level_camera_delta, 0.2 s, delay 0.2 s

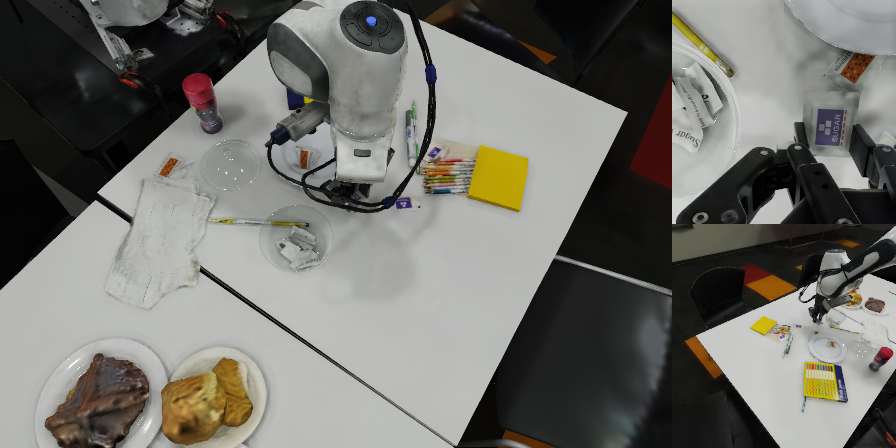R 34 660 395, -1 100 -1, 75 2 66, 36. Camera 716, 0 89 46, 100 0 0

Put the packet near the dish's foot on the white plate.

R500501503501500499485
